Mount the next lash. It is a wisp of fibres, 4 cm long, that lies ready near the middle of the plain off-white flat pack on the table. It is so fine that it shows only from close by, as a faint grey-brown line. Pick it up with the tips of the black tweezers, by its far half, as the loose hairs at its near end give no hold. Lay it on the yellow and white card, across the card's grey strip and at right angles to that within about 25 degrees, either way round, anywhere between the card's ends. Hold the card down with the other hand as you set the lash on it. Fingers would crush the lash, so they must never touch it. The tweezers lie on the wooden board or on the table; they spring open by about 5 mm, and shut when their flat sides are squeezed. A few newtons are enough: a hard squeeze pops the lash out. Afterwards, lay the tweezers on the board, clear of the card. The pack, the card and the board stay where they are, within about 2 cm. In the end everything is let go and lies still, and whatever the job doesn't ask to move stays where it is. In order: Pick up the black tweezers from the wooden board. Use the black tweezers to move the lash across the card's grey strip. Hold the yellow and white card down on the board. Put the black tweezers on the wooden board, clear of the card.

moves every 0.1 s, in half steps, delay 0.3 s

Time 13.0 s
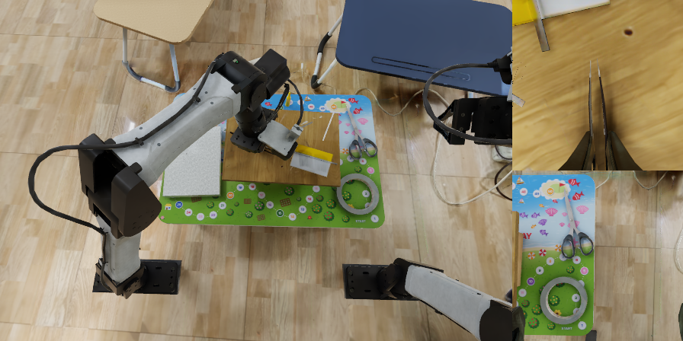C572 R589605305498589546600501501098 L502651312518598491451501413011

L495502491
L495502491
L495502491
L496502492
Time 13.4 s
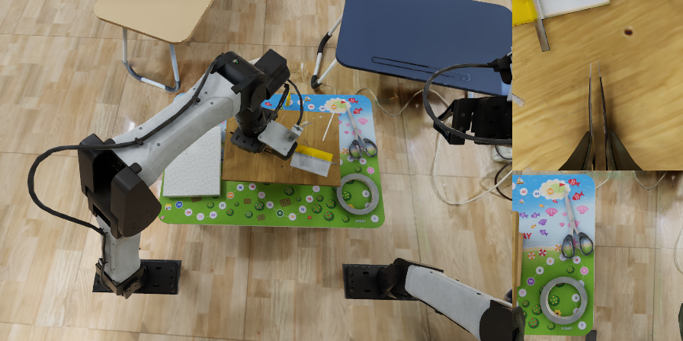C572 R589605305498589546600501501098 L502651312518598491451501413011

L495502491
L495502491
L495502491
L495502491
L495502491
L495502491
L497498495497500503510
L497496497497500503510
L500496500499500502506
L502496504
L502496504
L502496504
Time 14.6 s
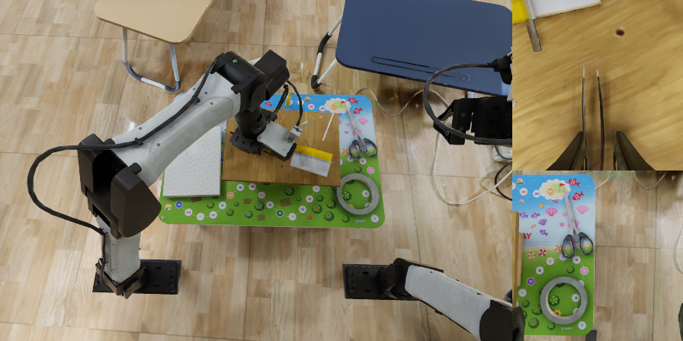C572 R589605305498589546600501501098 L501651311518598489451499413020

L503496505502500501491
L502496504502500501491
L502496504502500501495
L502498504
L502498504
L502498504
